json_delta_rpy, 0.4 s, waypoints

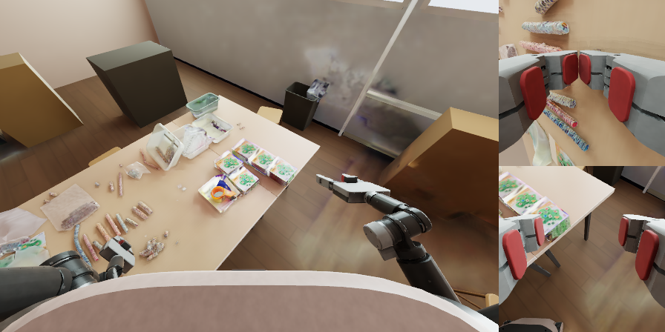R 536 -398 326, 74 1 -67, 1 -100 -1, 105. L 320 695 13, 45 55 -71, -46 -54 -71, 12. Base. Camera 80 -1 1007, 61 0 -79, 0 -100 0

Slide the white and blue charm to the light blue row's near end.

{"right": {"position": {"x": 0.1, "y": 0.0, "z": 0.0}, "rotation": {"roll": 0.0, "pitch": 0.0, "yaw": 0.1}}, "left": {"position": {"x": 0.5, "y": 1.0, "z": -4.5}, "rotation": {"roll": 0.0, "pitch": 0.4, "yaw": -0.1}, "grip": 0.11}}
